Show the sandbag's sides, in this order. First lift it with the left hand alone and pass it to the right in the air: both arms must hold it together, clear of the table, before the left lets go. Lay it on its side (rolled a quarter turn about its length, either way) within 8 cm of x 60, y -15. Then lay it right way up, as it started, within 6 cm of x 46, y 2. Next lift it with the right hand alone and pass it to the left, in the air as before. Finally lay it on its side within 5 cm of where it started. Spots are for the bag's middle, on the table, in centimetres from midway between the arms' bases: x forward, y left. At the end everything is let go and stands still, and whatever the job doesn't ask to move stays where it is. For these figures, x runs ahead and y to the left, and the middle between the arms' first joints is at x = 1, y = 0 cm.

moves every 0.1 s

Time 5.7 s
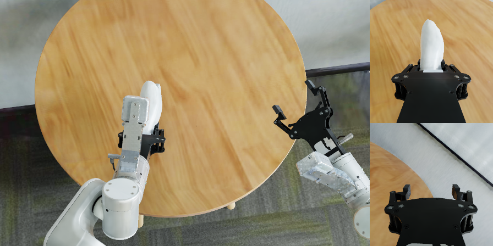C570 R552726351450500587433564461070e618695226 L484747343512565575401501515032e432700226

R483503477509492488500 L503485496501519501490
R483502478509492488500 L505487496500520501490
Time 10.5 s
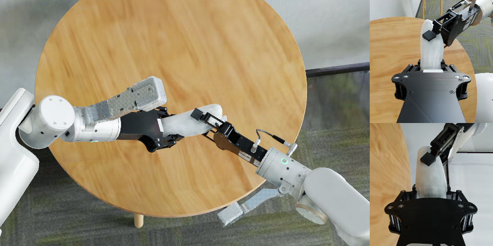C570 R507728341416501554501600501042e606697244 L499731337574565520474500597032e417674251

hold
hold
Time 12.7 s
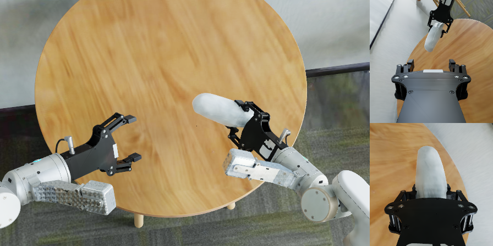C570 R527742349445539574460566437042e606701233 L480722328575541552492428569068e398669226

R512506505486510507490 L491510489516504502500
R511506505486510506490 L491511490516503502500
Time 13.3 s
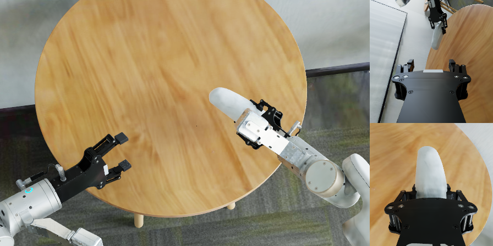C570 R534748351455557568440537429042e601703235 L476726323578523559501407536068e398672221

R509509505485510506490 L493513490516503502500
R508509505485510506490 L496509493508502502500
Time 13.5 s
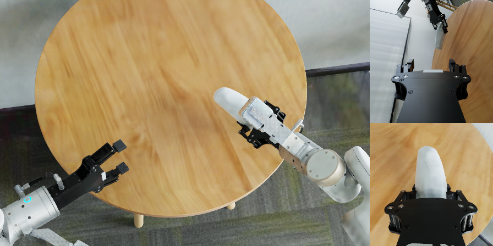C570 R536750351458564564434527430042e599703237 L475727322579518559503404526068e398673220

R506509505485510506490 L498506497
R504505504492506504490 L499502500
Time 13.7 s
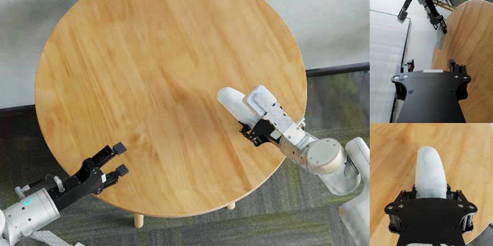C570 R537752352459568561429518432042e597703239 L475728321579518559503403526068e398673220

R502504503493505504490 L499502500
R502508501491506504490 L499502500
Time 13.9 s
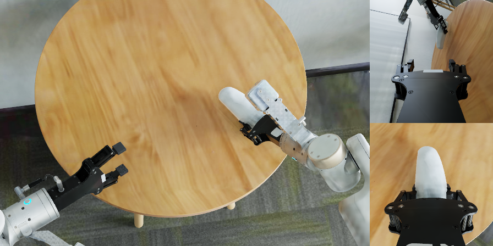C570 R537754352460571558426512434042e595703240 L475728321579518559503403526068e398673220

R502507502491506504490
R501503502495504502490
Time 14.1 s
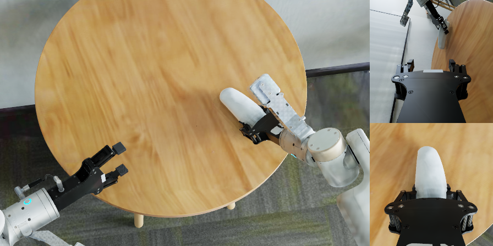C570 R538755352461573555423507436042e594703242 L475728321579519559503403526068e398673220

R501503502496503502490
R500505501496503502490
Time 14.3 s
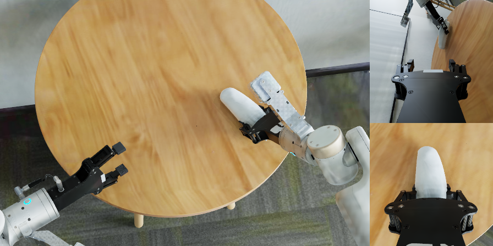C570 R538756352461574554422504437042e593703242 L475728321578519559503403526068e398673220

R501506501495503502490
R500505501496503502490
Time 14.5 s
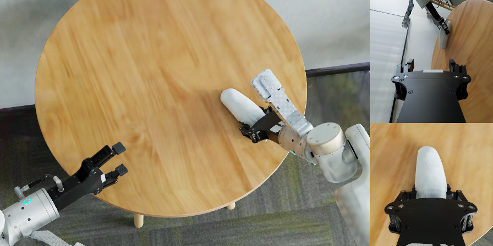C570 R538758352461576552421501439042e592703243 L474728321578519559503403526068e398673220

R501502501498502501528
R501501501499501500528
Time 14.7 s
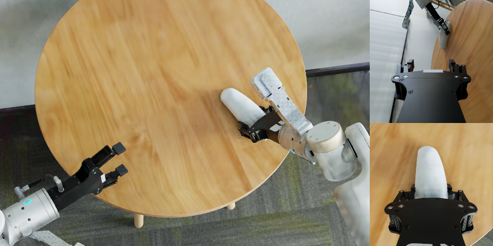C570 R538758352461576552420500440055e591703244 L474728321578519559504403526068e398673220

R501500500499500500522
R500499501500500500506
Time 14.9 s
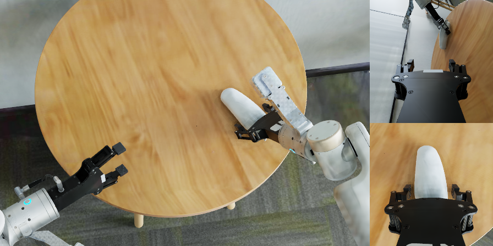C570 R538758353461576552420500440068e591703244 L475728321578519559504403526068e398673220

hold
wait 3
R501498500495500507500
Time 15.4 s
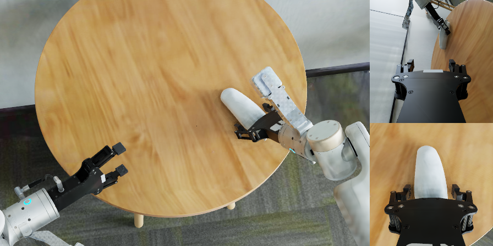C570 R537758352459576550421497439069e591703244 L475728321578519559504403526068e398673220

R501495500491500514500
R506493504489502515500
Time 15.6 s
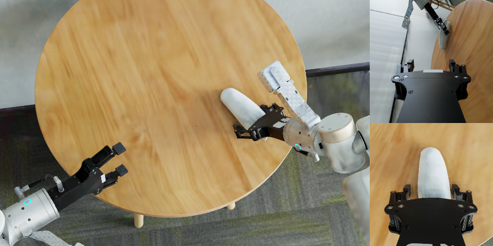C570 R537757352451575544422484440069e592701247 L475728321578519559504403526068e398673220

R506493505489502515500
R505493505489501516500
